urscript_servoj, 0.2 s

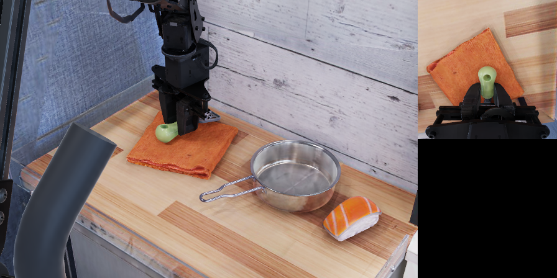R joints 23 34 0 -1 55 33, 358 152 26, 0 -1 -100, 16 99 -1, 18. Camera -97 -271 445, 62 52 -59, 64 -77 0
servoj([0.4027, 0.5864, -0.0034, -0.0114, 0.9556, 0.5691])
rq_move(168)

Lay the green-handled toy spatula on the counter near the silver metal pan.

servoj([0.4019, 0.5600, -0.0066, -0.0113, 0.9813, 0.5678])
rq_move(255)
